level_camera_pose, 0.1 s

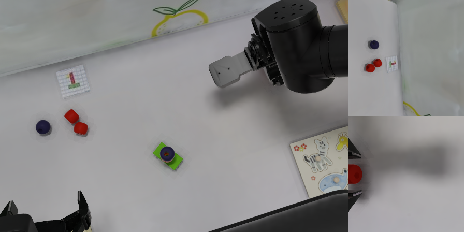R 212 908 286, 16 98 7, -38 -1 93, 46. L -215 755 12, -11 60 79, 99 0 14, 107. Camera 928, 0 98 19, 100 0 0
R553727321516598507462499593046 L446689253489560579599500514107

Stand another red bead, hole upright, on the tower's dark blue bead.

R553727321516598507462499593043
